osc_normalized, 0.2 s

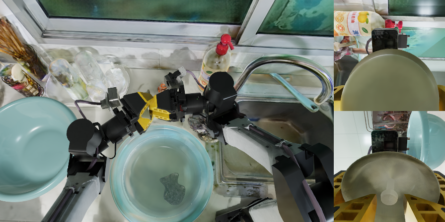R 359 -29 231, 19 98 -1, -2 0 -100, 26. L 365 -26 231, 35 -94 -1, 4 0 100, 85. Camera 140 0 754, 35 -12 -93, -29 -96 1

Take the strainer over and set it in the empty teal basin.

[-0.006, -0.148, -0.014, -0.008, -0.009, -0.032, 0.29, 0.007, 0.012, 0.005, 0.008, -0.011, 0.014, 0.08]
